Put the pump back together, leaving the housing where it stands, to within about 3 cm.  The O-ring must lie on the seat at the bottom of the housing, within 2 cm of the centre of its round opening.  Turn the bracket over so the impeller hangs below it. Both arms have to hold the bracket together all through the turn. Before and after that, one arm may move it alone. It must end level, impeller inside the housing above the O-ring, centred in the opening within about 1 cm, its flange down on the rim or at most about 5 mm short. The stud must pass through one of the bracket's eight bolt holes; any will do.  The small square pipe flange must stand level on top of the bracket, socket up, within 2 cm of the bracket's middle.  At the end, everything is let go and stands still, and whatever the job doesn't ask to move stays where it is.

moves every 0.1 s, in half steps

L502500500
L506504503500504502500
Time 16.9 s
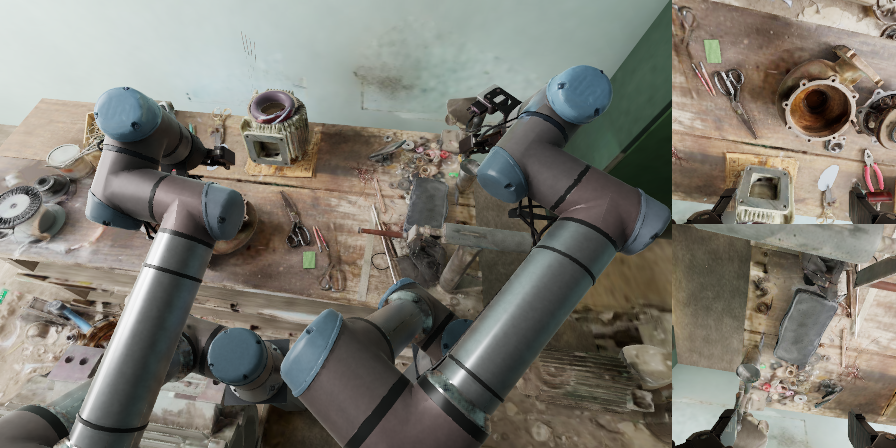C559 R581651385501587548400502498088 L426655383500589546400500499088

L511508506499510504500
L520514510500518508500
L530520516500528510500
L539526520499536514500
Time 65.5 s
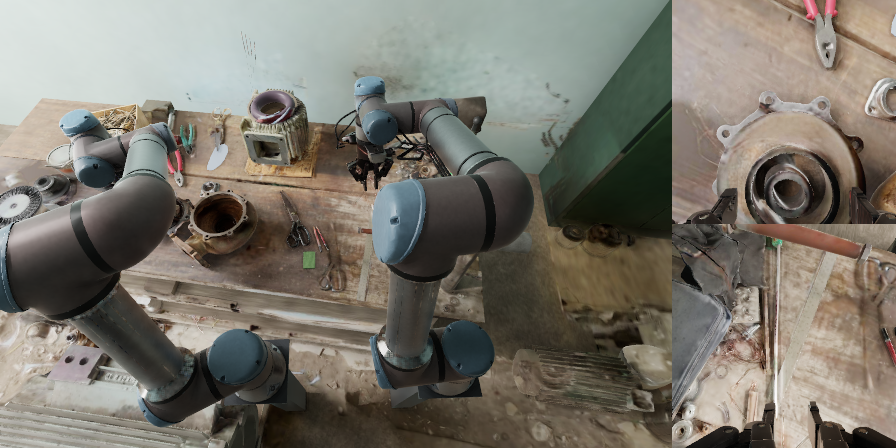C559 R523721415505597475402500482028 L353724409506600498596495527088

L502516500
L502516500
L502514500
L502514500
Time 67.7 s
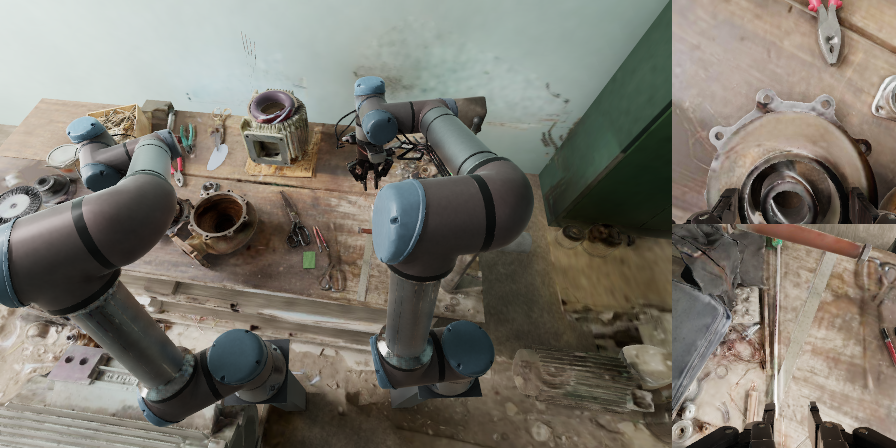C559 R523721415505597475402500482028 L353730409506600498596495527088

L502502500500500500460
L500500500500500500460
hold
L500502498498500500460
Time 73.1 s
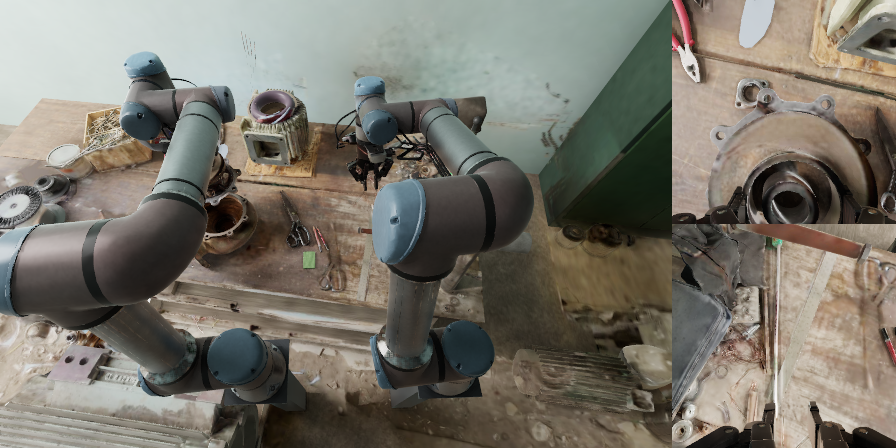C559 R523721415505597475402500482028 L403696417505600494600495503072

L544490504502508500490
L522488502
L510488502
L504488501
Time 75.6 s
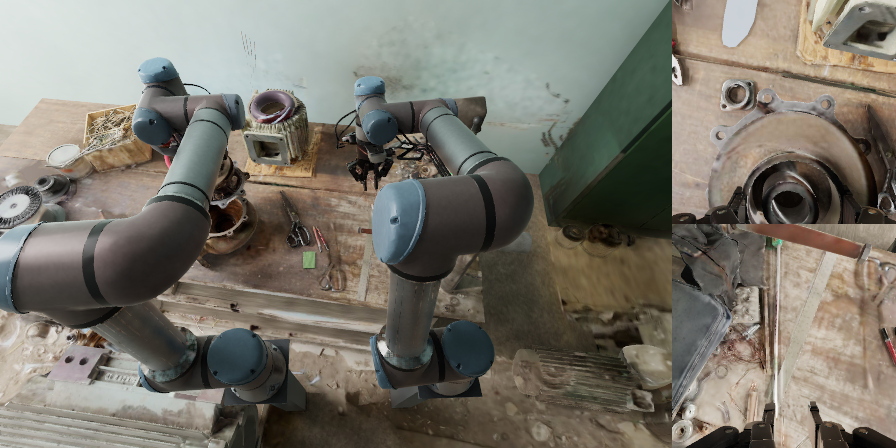C559 R523721415505597475402500482028 L407699418505600495600495501072

L499500504
L499500504
L499500504
L499500504
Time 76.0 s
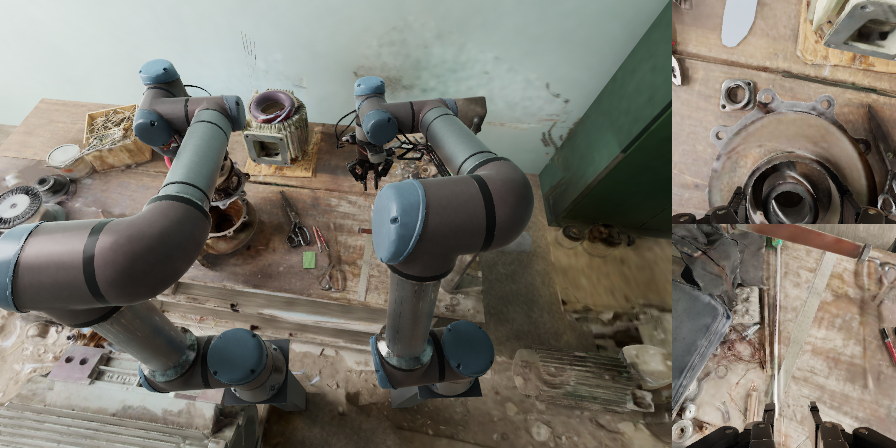C559 R523721415505597475402500482028 L407700418505600495600495501072

L499500504504500499490
L499500504
L499500504
L499500504
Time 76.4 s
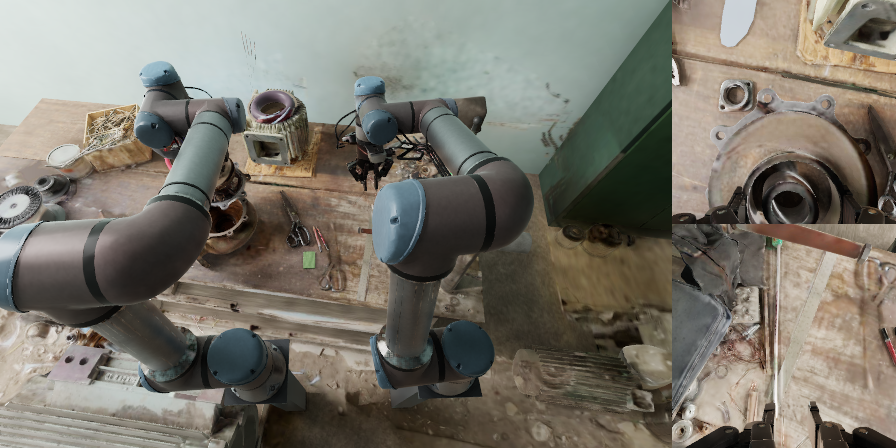C559 R523721415505597475402500482028 L407701418505600495600495501072

L499500504
L499500504
L497500504
L497500504
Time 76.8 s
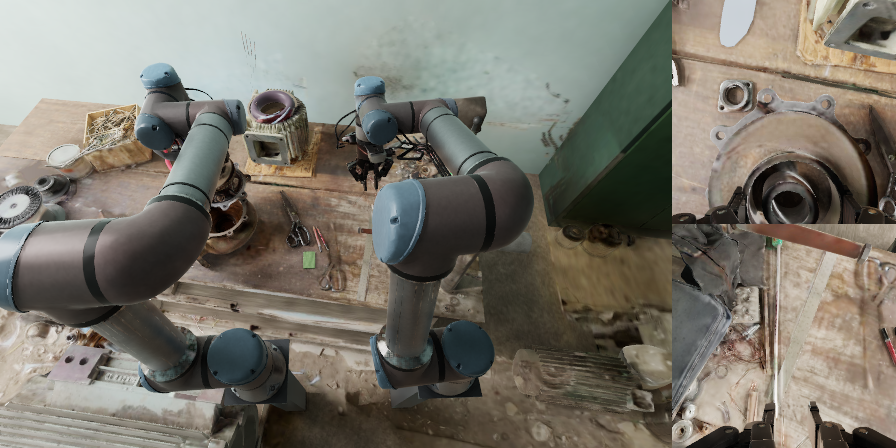C559 R523721415505597475402500482028 L407702418505600495600495501072

L497500504
L497500504
L499498504
L499498504
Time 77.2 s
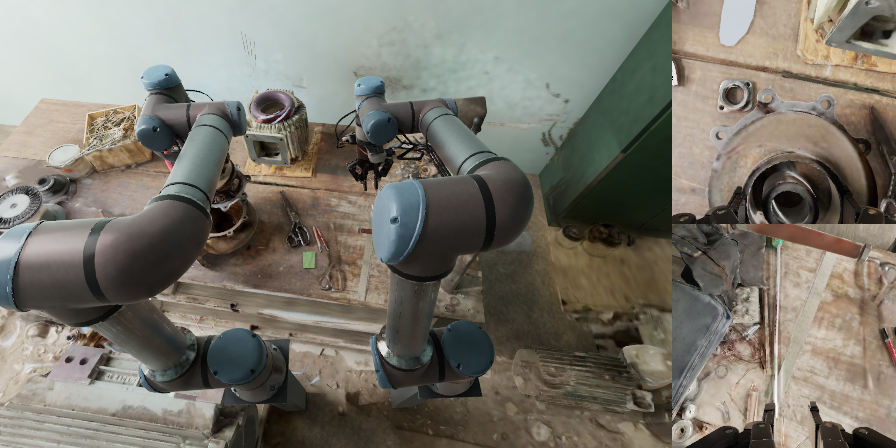C559 R523721415505597475402500482028 L407703418505600495600495501072

L499498504
L499498504
L499498504
L499498504
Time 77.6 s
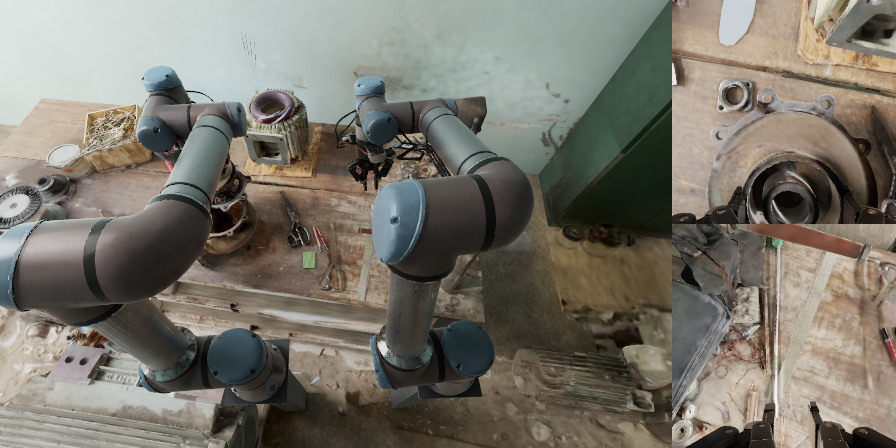C559 R523721415505597475402500482028 L407704418505600495600495501072

L499496504
L499498504
L499498504
L499498504
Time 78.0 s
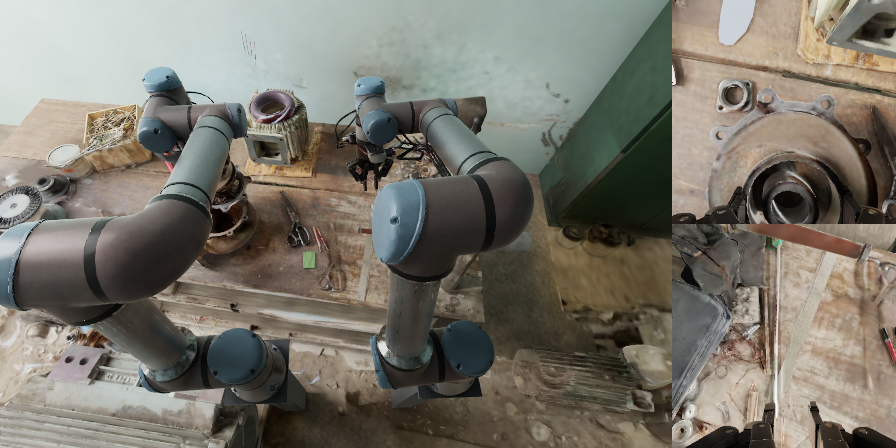C559 R523721415505597475402500482028 L407705418505600495600495501072

L499498504
L499498504
L499498504
L499498504
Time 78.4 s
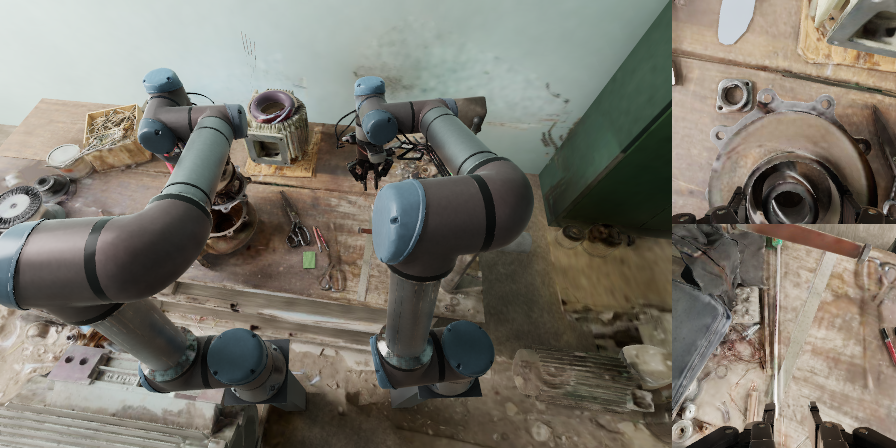C559 R523721415505597475402500482028 L407706418505600495600495501072

L499498504
L499496504
L499498504
L500500500500500500490
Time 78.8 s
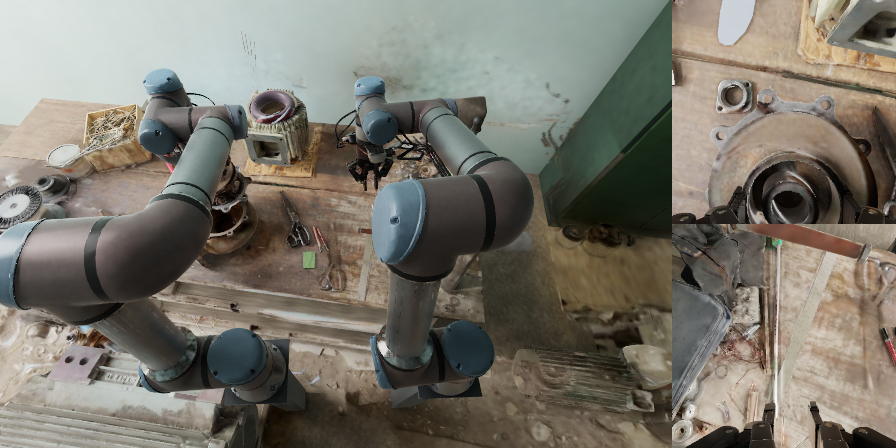C559 R523721415505597475402500482028 L407706418505600496600495501072

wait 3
R494502497498498502500
R484506489495496507500
R464512475487492516500
R441520458481486525500
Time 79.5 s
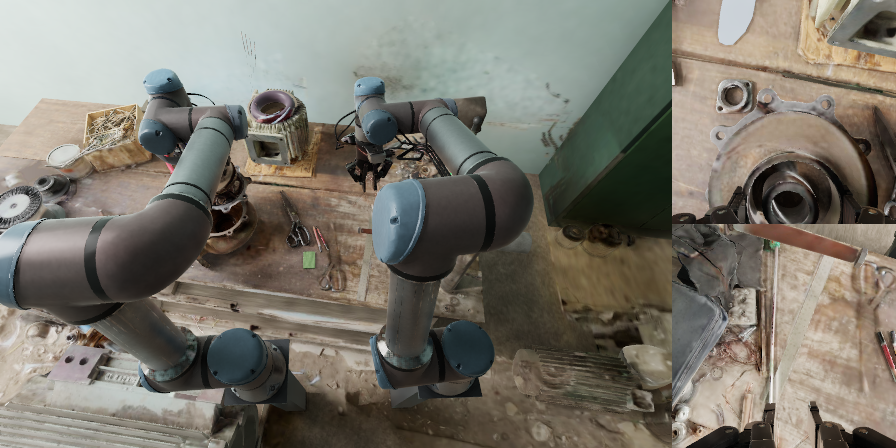C559 R522721414502596473402497481028 L407706418505600496600495500072

R416526439472482537500
R391526424466478548500
R369522409460478559500
R351514398458478571500
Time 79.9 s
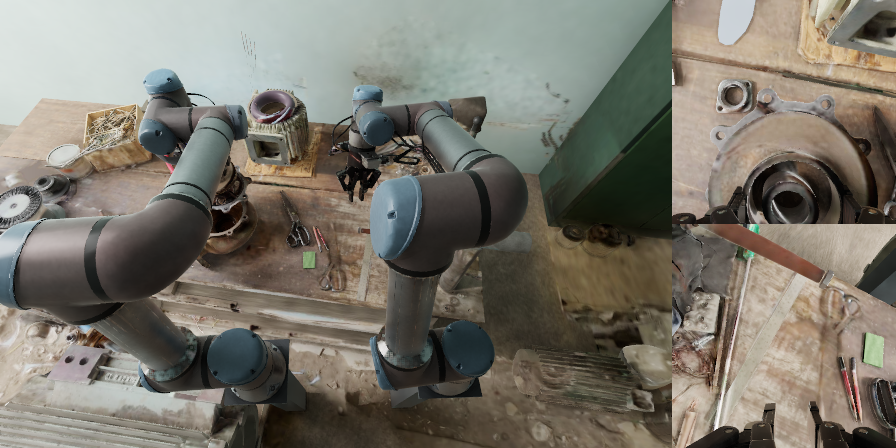C559 R510724405488591460406476474028 L407706418505600496600495500072

R335502393456480581500
R323486394454484589500
R314472399455490595500
R309456414459498598500
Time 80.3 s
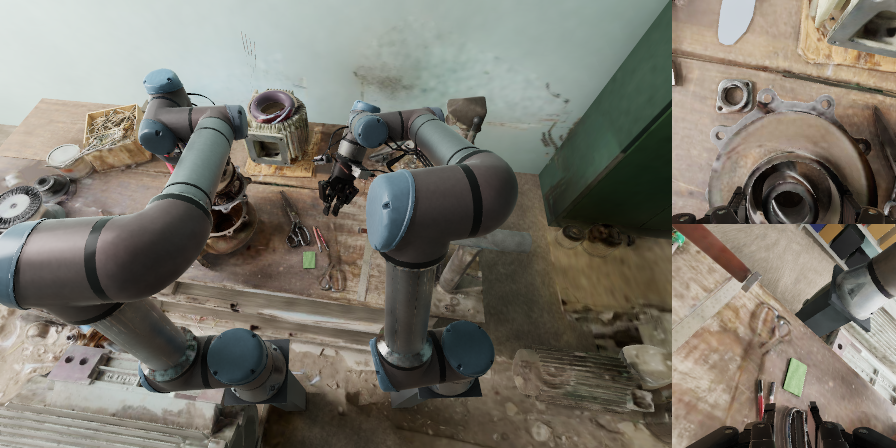C559 R489723392462572442424440476028 L407706418505600496600495500072

R309444432462510601500
R313434458466520599500
R321432486471532596500
R331436512477542589500
